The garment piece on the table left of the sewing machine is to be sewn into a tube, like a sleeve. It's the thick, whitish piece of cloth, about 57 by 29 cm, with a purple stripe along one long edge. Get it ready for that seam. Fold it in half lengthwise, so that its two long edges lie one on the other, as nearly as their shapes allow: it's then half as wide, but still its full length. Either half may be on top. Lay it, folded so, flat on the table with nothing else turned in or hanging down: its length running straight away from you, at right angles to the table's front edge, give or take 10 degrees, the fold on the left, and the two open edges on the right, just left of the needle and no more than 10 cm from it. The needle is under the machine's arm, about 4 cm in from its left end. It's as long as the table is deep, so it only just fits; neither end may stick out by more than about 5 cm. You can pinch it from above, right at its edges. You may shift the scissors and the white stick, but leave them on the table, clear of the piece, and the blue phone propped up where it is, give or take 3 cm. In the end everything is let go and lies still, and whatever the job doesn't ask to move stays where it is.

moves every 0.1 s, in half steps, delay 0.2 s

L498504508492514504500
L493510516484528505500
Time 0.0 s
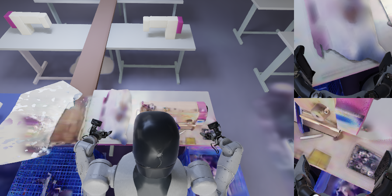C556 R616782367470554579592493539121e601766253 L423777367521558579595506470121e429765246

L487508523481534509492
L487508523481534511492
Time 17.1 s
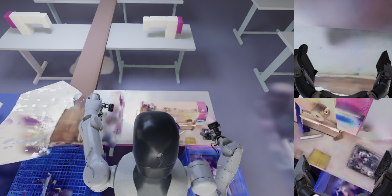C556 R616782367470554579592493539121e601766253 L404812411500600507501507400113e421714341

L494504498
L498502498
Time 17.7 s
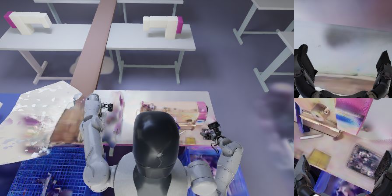C556 R616782367470554579592493539121e601766253 L402813412500600508505508400113e422716340

hold
hold
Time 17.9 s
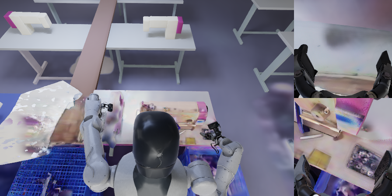C556 R616782367470554579592493539121e601766253 L402813411500600508505508400113e422716341

hold
hold
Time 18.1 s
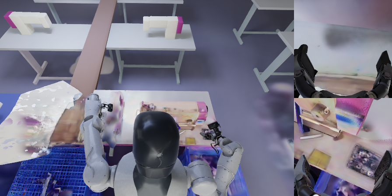C556 R616782367470554579592493539121e601766253 L402813411500600508505508400113e422716341

hold
hold
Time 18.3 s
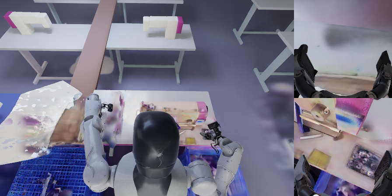C556 R616782367470554579592493539121e601766253 L402813411500600507505508400113e422716341

L506526500
L510552501
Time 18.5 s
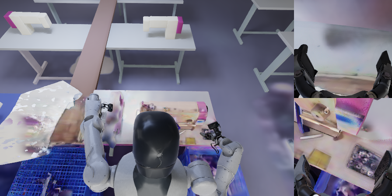C556 R616782367470554579592493539121e601766253 L402813411500600507505507400113e423717341

L538544498
L560520501
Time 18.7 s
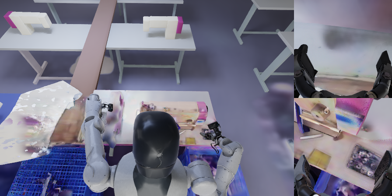C556 R616782367470554579592493539121e601766253 L403814412500600508505508400113e423718340

L548500507
L552496509e509472511
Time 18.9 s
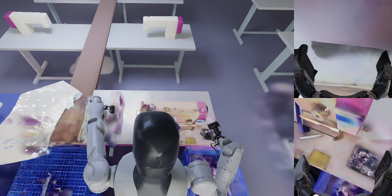C556 R616782367470554579592493539121e601766253 L407820411499600508505508400113e426723340

L562498509
L555498511
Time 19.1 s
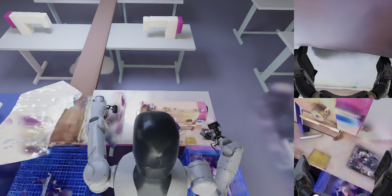C556 R616782367470554579592493539121e601766253 L412820412499600507505507400113e428721341

L556498509
L560498509
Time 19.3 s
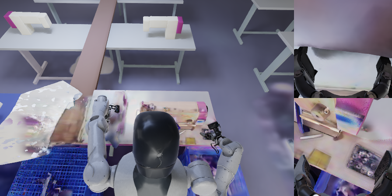C556 R616782367470554579592493539121e601766253 L417820413499600507505507400113e429719342

L554498509
L555498511
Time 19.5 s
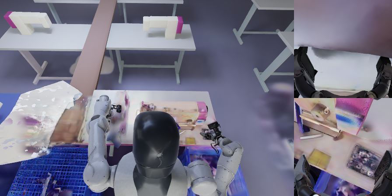C556 R616782367470554579592493539121e601766253 L422820413499600507505507400113e431718343

L557498511
L554500509
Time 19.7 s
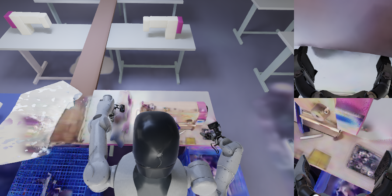C556 R616782367470554579592493539121e601766253 L427820414499600507505507400113e433718343

L548500507
L544500506
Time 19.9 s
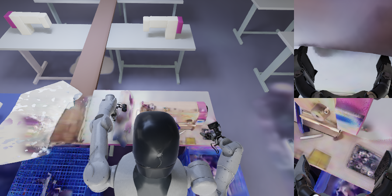C556 R616782367470554579592493539121e601766253 L433820415500600507505507400113e435718344

L554500507
L532502504
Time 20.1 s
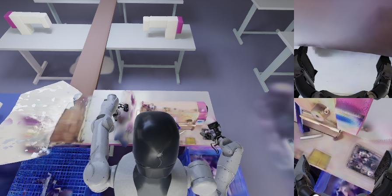C556 R616782367470554579592493539121e601766253 L435820415499600507505507400113e437718344

L522502503
L522500503e510502501
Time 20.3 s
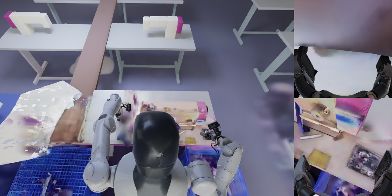C556 R616782367470554579592493539121e601766253 L441820416499600507505507400113e440719344

L528500504e512500501
L524500503
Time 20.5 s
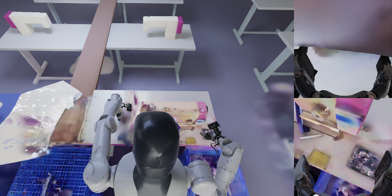C556 R616782367470554579592493539121e601766253 L443820417499600507505507400113e441721344

L518500503
L514500501
